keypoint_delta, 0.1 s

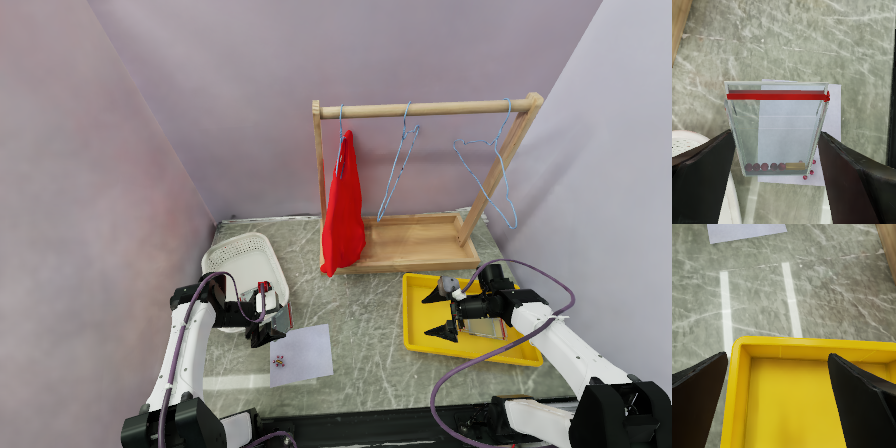R 223 735 304, -91 39 10, 10 -3 99, 85. L -164 692 278, 84 51 20, 20 4 -98, 66. Camera 893, -2 75 66, 100 3 0

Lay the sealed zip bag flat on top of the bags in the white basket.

R531495495511513483504521492 L485498519483523508483532484
